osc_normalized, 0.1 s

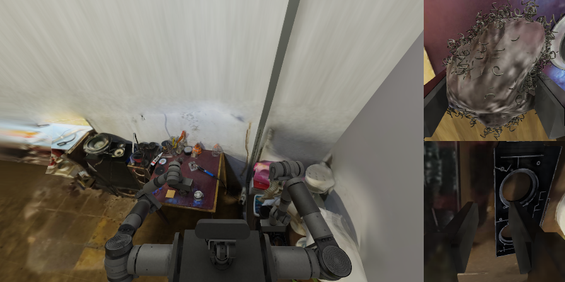R 225 -358 131, -16 -17 -97, -3 -98 18, 21. L 395 230 403, 0 -1 -100, -25 -97 1, 47. Camera -98 15 1470, 65 3 -76, 2 -100 -2

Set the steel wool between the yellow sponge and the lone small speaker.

[0.000, 0.000, 0.000, 0.000, 0.000, 0.000, 0.45, -0.004, -0.005, -0.005, 0.000, 0.000, 0.000, 0.26]
